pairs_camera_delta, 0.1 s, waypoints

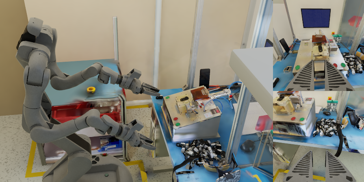R 86 301 1739, 73 40 55, 29 54 -79, 43. L 126 9 1887, 91 30 28, 6 56 -83, 33. Base. Camera 1324, 0 -83 -56

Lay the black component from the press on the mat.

R: position x=+1 y=+0 z=+0 rotation rx=+0.0 ry=+0.6 rz=+0.0 grip=+1 | L: position x=+0 y=+0 z=+0 rotation rx=-0.2 ry=+0.0 rz=+0.0 grip=+1 | base forward=+20 left=-2 turn_left=+0.0
